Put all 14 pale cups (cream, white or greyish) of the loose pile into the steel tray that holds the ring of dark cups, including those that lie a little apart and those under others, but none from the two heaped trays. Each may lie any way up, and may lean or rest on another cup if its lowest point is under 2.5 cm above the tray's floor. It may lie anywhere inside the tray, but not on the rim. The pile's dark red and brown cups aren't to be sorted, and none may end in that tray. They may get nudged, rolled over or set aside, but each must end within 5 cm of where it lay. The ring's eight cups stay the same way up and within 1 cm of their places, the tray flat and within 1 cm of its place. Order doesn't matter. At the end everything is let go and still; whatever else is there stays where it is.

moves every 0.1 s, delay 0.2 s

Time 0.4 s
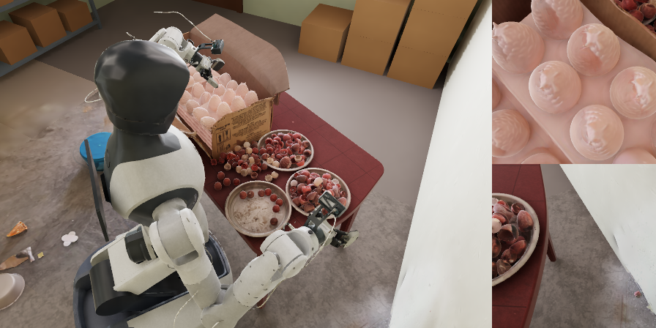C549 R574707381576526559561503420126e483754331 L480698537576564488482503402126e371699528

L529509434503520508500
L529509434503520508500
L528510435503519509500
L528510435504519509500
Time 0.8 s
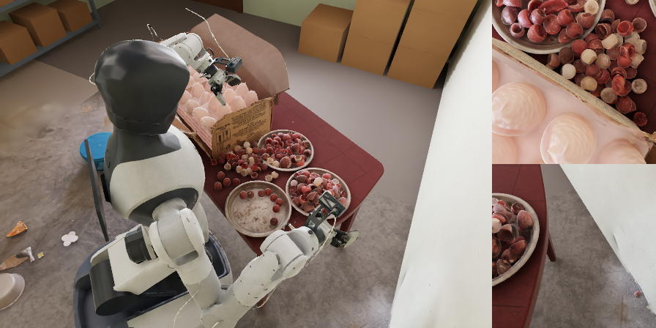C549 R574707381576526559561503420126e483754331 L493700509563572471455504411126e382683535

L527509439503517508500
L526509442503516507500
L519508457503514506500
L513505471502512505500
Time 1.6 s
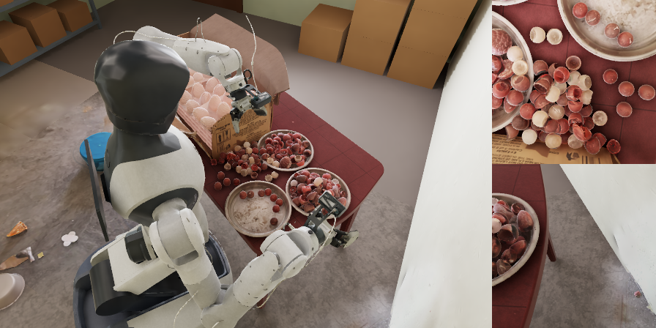C549 R574707381576526559561503420126e483754331 L508705476538582457426500433126e414654536

L508505501502501502500
L515511501504503503500
L527522503506504505500
L537530504506504506500
L530526504506503506500
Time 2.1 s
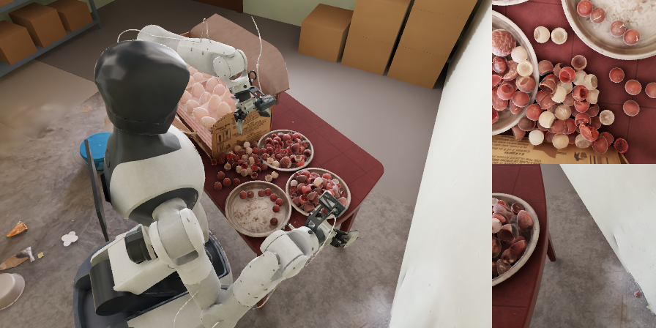C549 R574707381576526559561503420126e483754331 L514709476533585460423501436126e421652533

L520518503505503505500
L510508502503502502500
L503504502
hold
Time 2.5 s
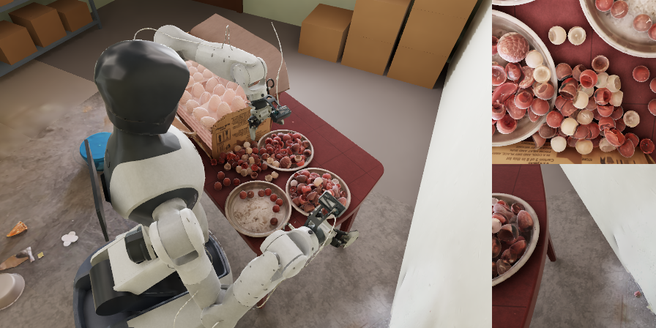C549 R574707381576526559561503420126e483754331 L523716477526590465420500440126e434651529

hold
hold
L500509499504503501486
L500518498508506501486
L499536492512510501471
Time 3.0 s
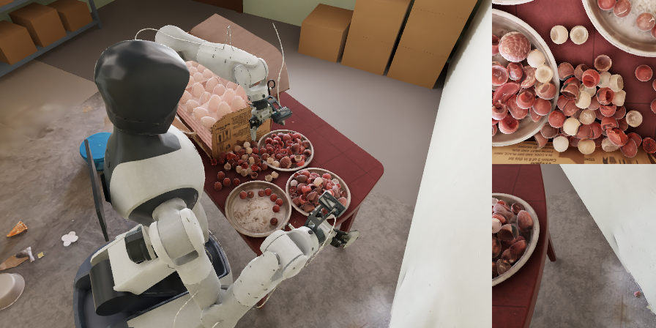C549 R574707381576526559561503420126e483754331 L523718477526591467419501441121e436651528

L499550489514512500478
L497560485515513501465
L496562486515513502475
L495559486514513502466
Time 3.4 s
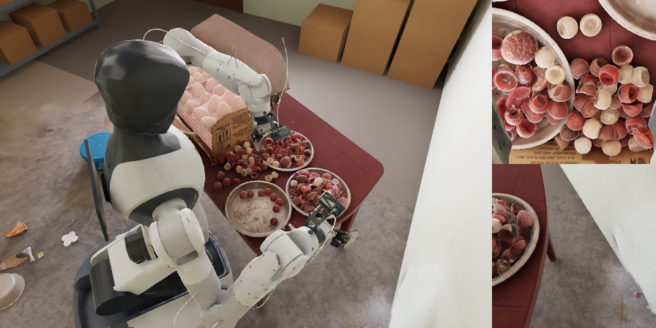C549 R574707381576526559561503420126e483754331 L524735475523596482411513456084e446653523

L497555487514512502477
L497539490512510502474
L498526494511508501484
L500511499506504500491e510496486
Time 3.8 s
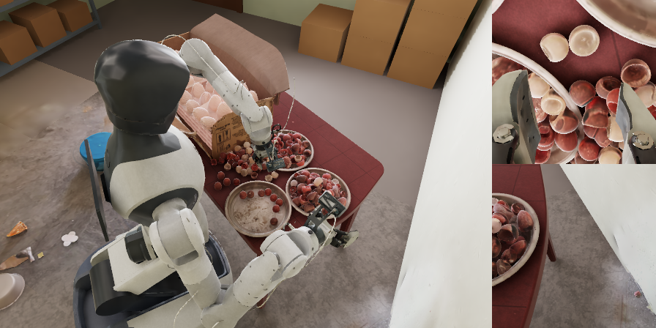C549 R574707381576526559561503420126e483754331 L523756469519598498405518476045e457657516

L498504499e503495493
L501499502
hold
hold
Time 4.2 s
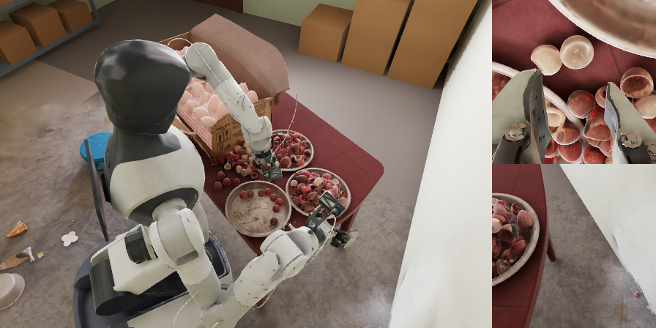C549 R574707381576526559561503420126e483754331 L523759469519598503404520480036e461657512

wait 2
L501509505
L502518511
L502528513
L503531511
L503528506e511506490
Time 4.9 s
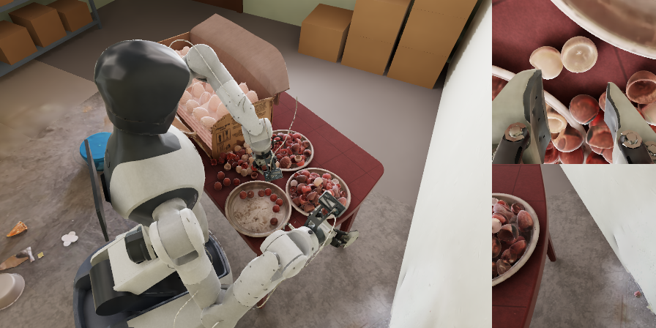C549 R574707381576526559561503420126e483754331 L525765472520598503404520480036e463660512

L503524503e511501486
L503515504
L502510503
L500507501501500500474
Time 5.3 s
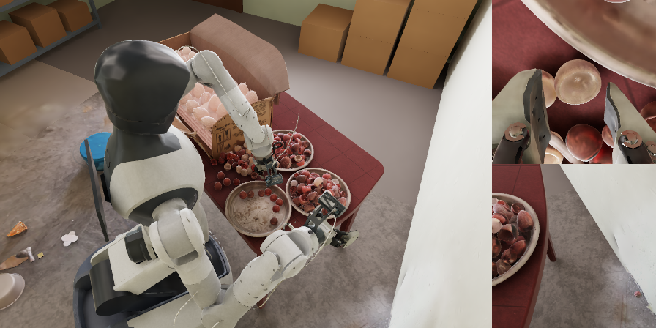C549 R574707381576526559561503420126e483754331 L526774474519598502404520480036e466662509

L498505502500500500474e504493491
L497504502500500501483e503492491
L496504503501500501483
L496504502501500501483
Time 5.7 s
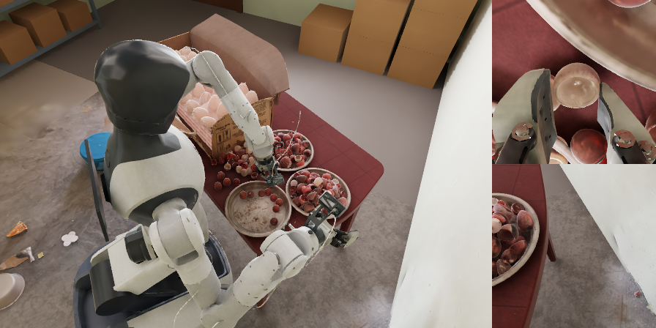C549 R574707381576526559561503420126e483754331 L527774473520598502404520480027e467661508

L496504502
L496504502
L496504502
L496504502
L496504502
L496504502
L496504502
L496504502
L496504502
L496504502
L495498502
L494491502
L492474500
L492460499
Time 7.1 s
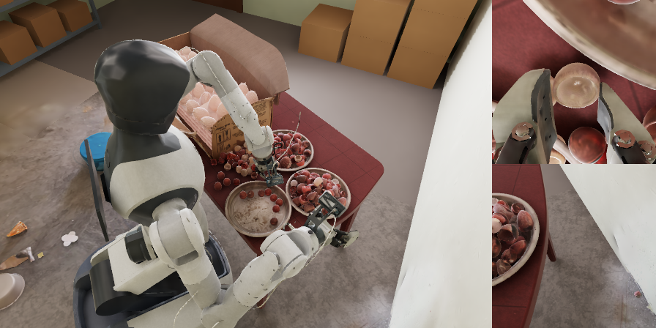C549 R574707381576526559561503420126e483754331 L525773474519598503404519480027e465658507

L495463498
L497472498
L497486499
L500495499
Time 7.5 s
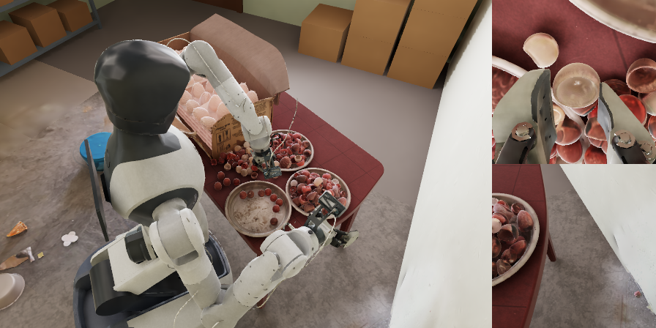C549 R574707381576526559561503420126e483754331 L523760474519598503404519480027e461651509

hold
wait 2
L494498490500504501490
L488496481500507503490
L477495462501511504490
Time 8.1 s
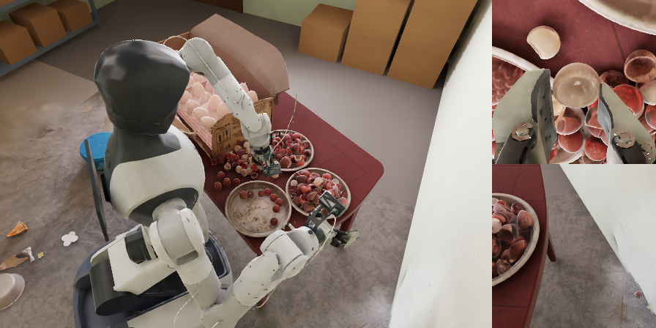C549 R574707381576526559561503420126e483754331 L522758473519598502404519482027e460649508

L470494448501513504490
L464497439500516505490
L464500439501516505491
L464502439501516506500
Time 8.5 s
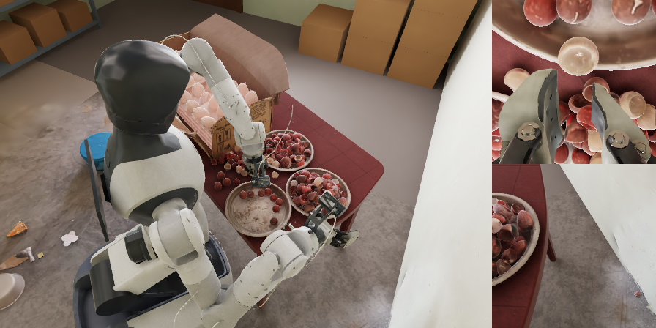C549 R574707381576526559561503420126e483754331 L510757454512599501401512499010e463647500

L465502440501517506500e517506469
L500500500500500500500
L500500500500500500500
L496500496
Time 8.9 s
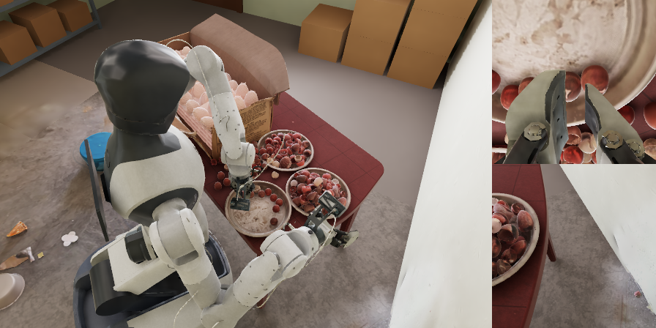C549 R574707381576526559561503420126e483754331 L500757437507600500401506515010e468647491

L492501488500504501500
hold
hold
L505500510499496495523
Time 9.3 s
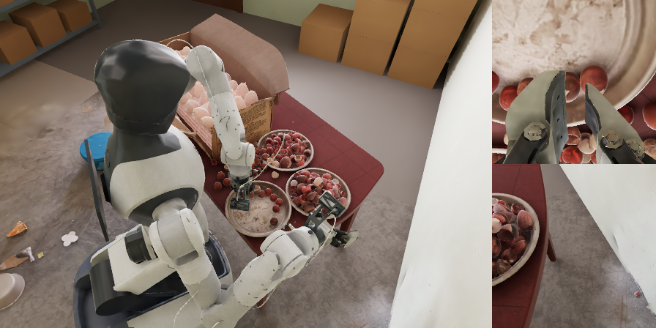C549 R574707381576526559561503420126e483754331 L499758436506600501402506517010e467648492

L509501519497492490523
L513503538496489487515
L516504550496488485500
L511504543496488487500
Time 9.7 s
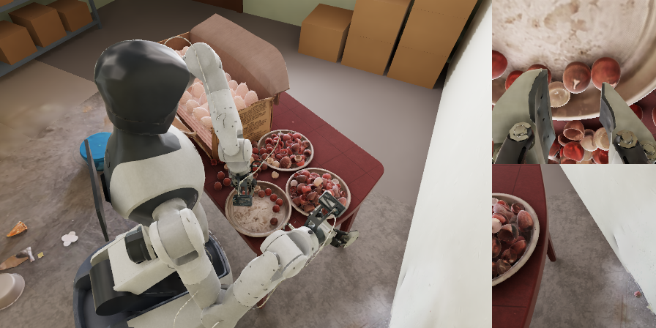C549 R574707381576526559561503420126e483754331 L504758443520598498402520507032e464647498

L505504529496489489500
L501502513498495494500
L497502504
hold
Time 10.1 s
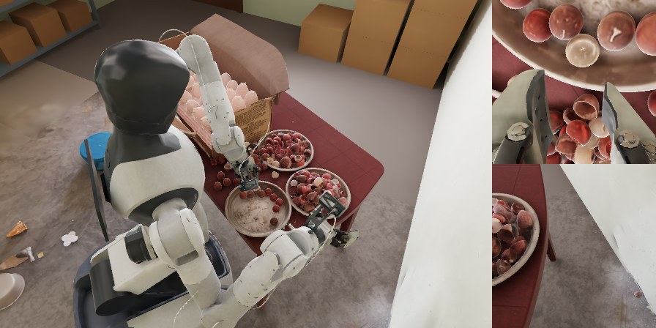C549 R574707381576526559561503420126e483754331 L508759456536593498407536492033e458647508

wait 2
L502507504
L505514507501500501500
L507519509501500501500
L508521508501502501500
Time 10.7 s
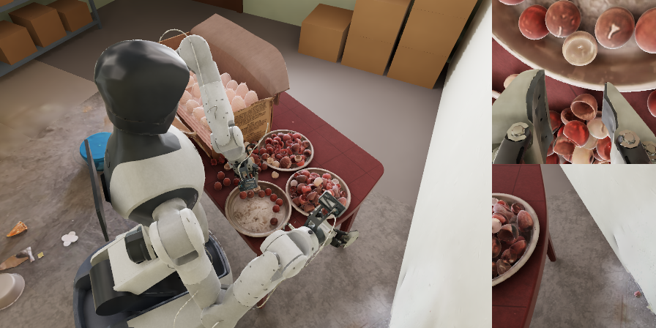C549 R574707381576526559561503420126e483754331 L509761458536593498407535493033e459649509

L507522507
L506520504500501501500
L505517502
L505515501501501501500
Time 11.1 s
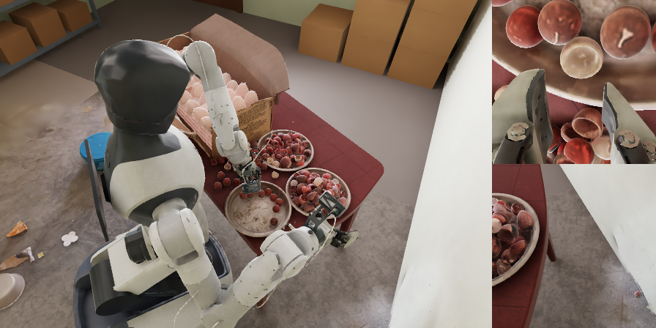C549 R574707381576526559561503420126e483754331 L512769460535594497406535495033e462653508

L504512500
L503509500
L502506500
L502505500
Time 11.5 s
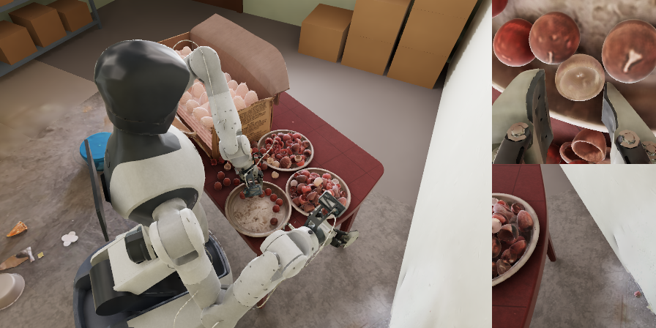C549 R574707381576526559561503420126e483754331 L513774460534594498406534496033e465656507

L500504500e503498494
L499503501e502497495
L499502502
L498502502
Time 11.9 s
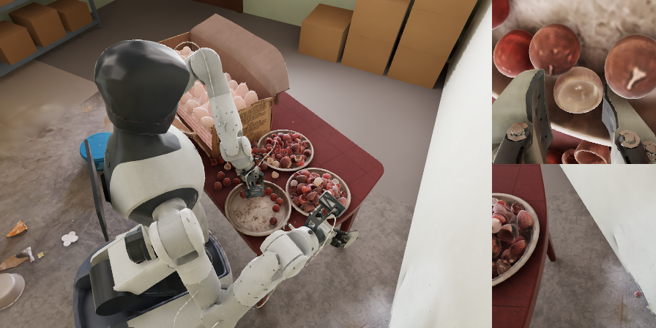C549 R574707381576526559561503420126e483754331 L514775459535594497406535496033e466657505

L498502502
L498502502
L498502502
L498502502
L498502501
L498502501
L498502501
L498502501
L498502501
L498501501500500501476
L498501501500500501476
L497502501500500501481
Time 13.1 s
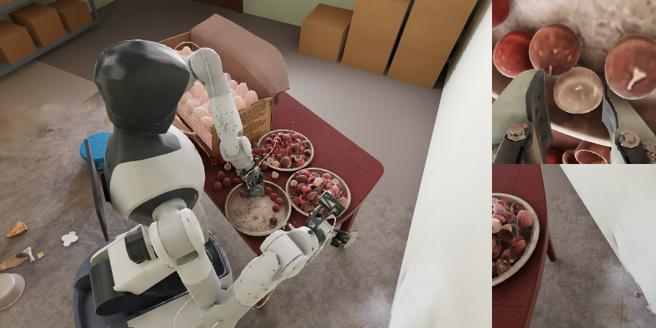C549 R574707381576526559561503420126e483754331 L515774460535594497406535496029e466656505

L497502501500500501481
L497502501500500501481
L497502501
L497502501
L497502501
L497502501
L497502501
L497502501
L497502501
L497502501
L497502501
L497502501
L495496501
L493489501
L490473501
L489460500
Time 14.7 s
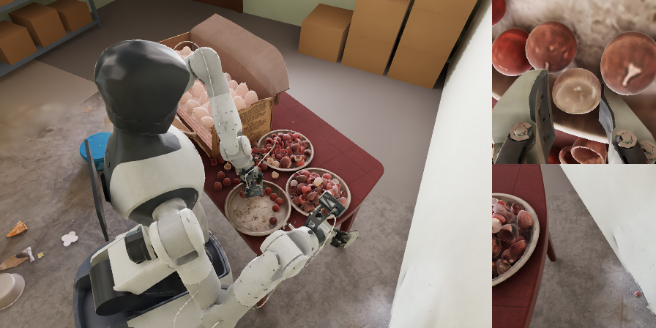C549 R574707381576526559561503420126e483754331 L512773460533594498406533496029e464654506

L492463499
L495471498
L498484498
L501493498
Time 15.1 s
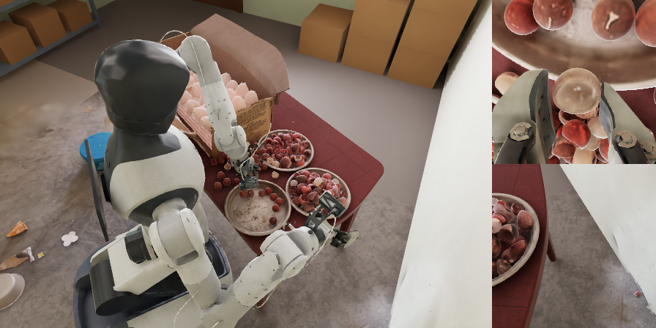C549 R574707381576526559561503420126e483754331 L508761461533594498406533496029e458647508

L501498499
L501498499
L501498499
L502498499
L502498499
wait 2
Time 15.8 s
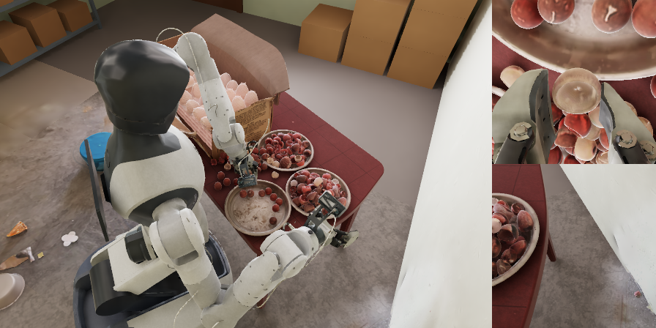C549 R574707381576526559561503420126e483754331 L508759460533594497406533497029e456645508

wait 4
L496498491501503503490
L491496482502506506490
L485495462502509507490
L480496447502511509490
L477500439502513510490
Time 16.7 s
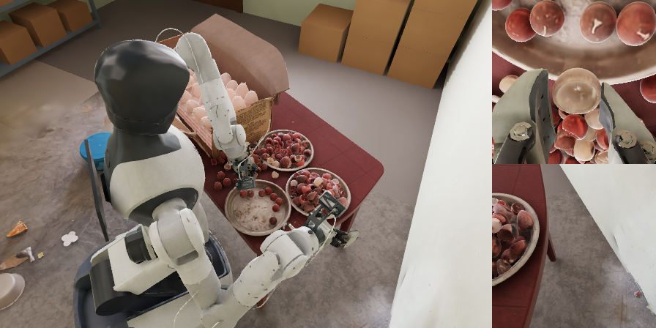C549 R574707381576526559561503420126e483754331 L504758453526597498404526503029e459644503

L477504440503513510490
L481517452503513510490
L487528464502513510490
L492531481502510509490e521530482
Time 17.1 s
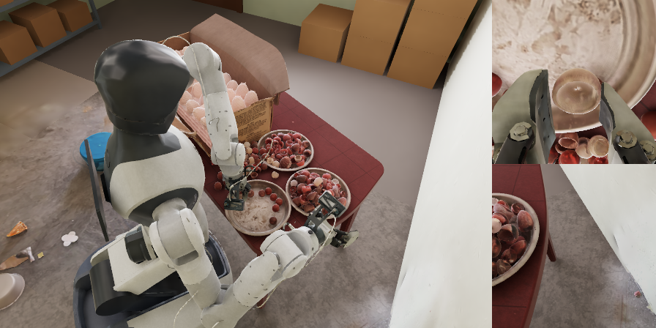C549 R574707381576526559561503420126e483754331 L495760430511599499403511523029e468647489

L496530492501508508490e516529490
L498523499501504505514
L499516500501501502505
L499508500
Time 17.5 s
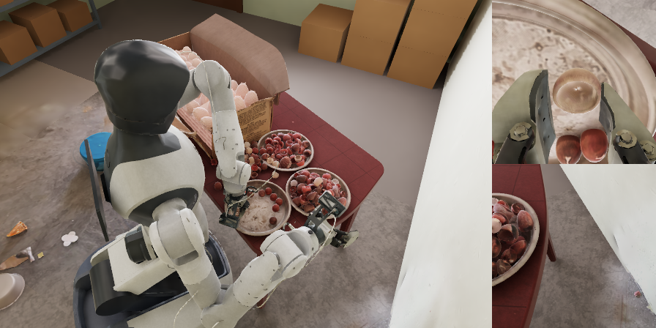C549 R574707381576526559561503420126e483754331 L493771425500600500406500534030e474656482

L499504500
L499502500
L499502500
L499501500
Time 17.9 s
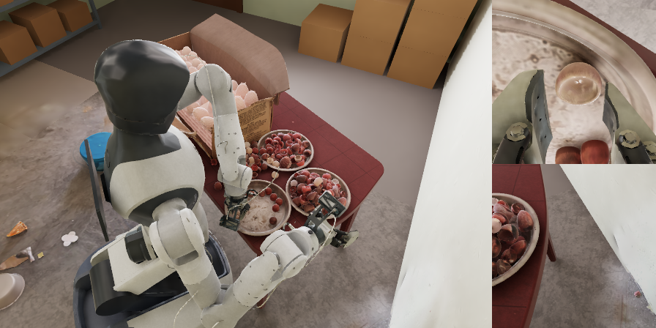C549 R574707381576526559561503420126e483754331 L493773425500600501406500534034e475656481

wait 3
L500492500
L500482500
L510467511
L519458522
L532470536500502499500
L539486544500505500500
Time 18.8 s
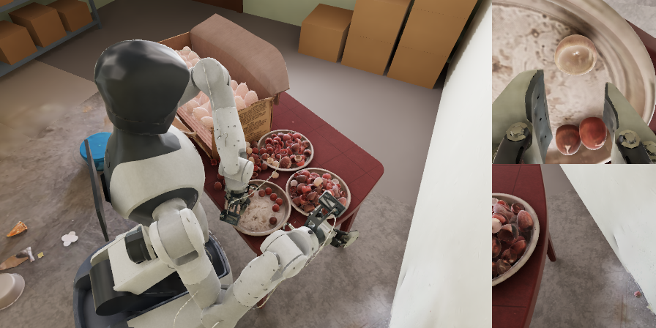C549 R574707381576526559561503420126e483754331 L496762430499600501406498535034e472653486

L540495550501505501500
L540497550501505501500
L540499549501506501500
L540499549501506502500
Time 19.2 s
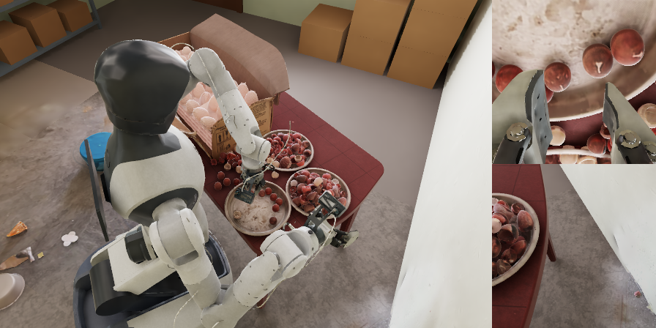C549 R574707381576526559561503420126e483754331 L512758449499600503411497545034e469652495

L537501547501505502500e502481472
L540500554503507501500e505490476
L533500547504506500500e506501487
L522501532503504500500
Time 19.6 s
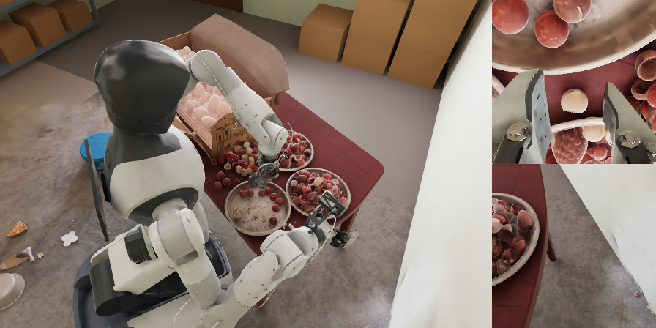C549 R574707381576526559561503420126e483754331 L526759466496600503416495555034e469653495

L509501512
L503501503e501499496
Le500498495
hold
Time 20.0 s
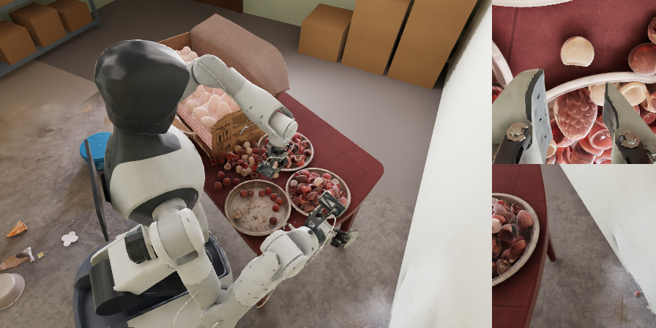C549 R574707381576526559561503420126e483754331 L532759473496600505419494558034e471654492

L501498500
L501498500
hold
hold
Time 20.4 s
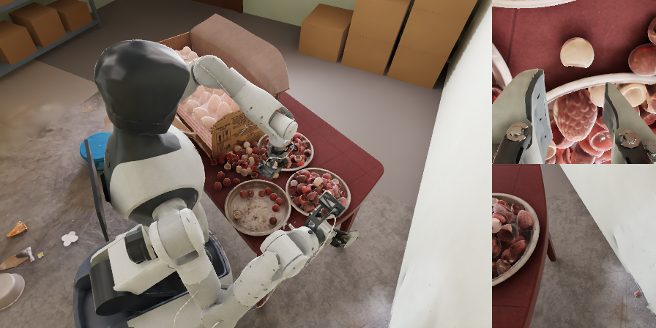C549 R574707381576526559561503420126e483754331 L532759474496600505419494558034e471654492

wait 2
L503510504
L506520509
L504530511
L503533510e511515486
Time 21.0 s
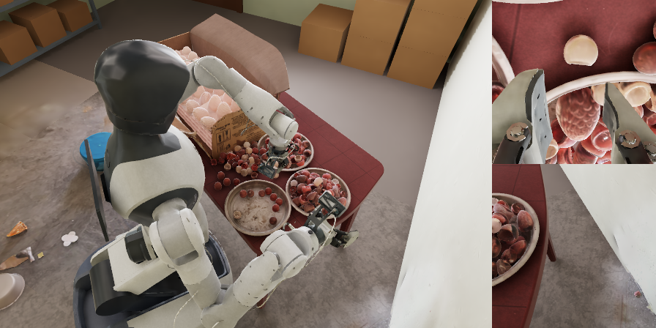C549 R574707381576526559561503420126e483754331 L533762475497600505418494558034e472656491

L501530506e510511481
L499524507
L498517505
L499512502
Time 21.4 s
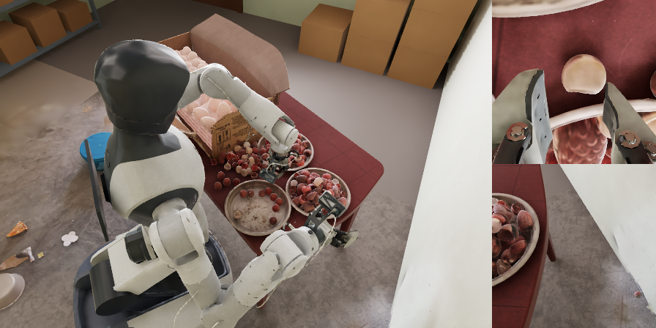C549 R574707381576526559561503420126e483754331 L534773478496600505418494558034e475661487

L500506501500500500476e503499485
L500503500500500500476e503496483
L500500504502501500481
L500500503501500500482
